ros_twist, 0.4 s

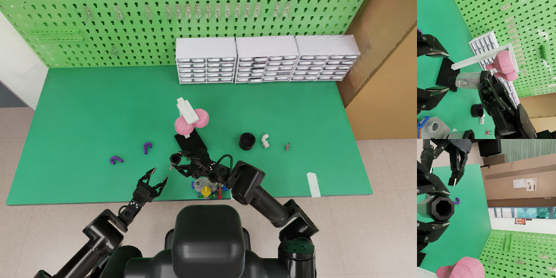R 416 123 288, 41 87 -29, 90 -43 -1, 44. L 371 198 237, 85 -45 -26, -51 -82 -26, 50. Camera 28 -7 1248, 45 0 -89, 0 -100 0

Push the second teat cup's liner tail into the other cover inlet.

right_twist: {linear: {x: 0.038, y: -0.108, z: 0.022}, angular: {x: -0.12, y: 0.00, z: 0.31}}
right_gripper: {position: 0.031}
left_twist: {linear: {x: -0.064, y: 0.000, z: -0.032}, angular: {x: -0.01, y: 0.08, z: -0.28}}
left_gripper: {position: 0.050}
